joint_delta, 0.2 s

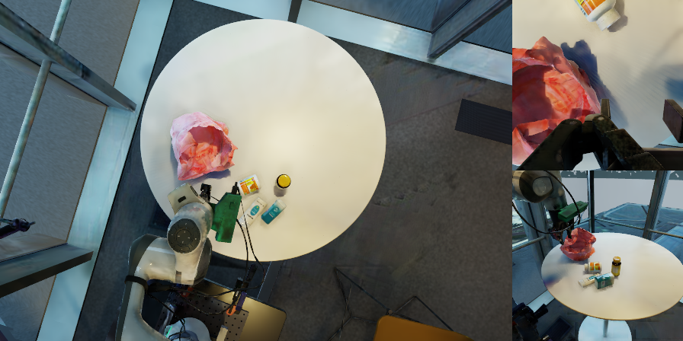R joints 27 -12 -16 -143 -1 143 -86, 488 103 204, 19 9 -98, -97 -14 -20, 53. Camera 544 -40 1276, 8 3 -100, 37 -93 0

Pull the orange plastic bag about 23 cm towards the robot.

R533606469569587544252501
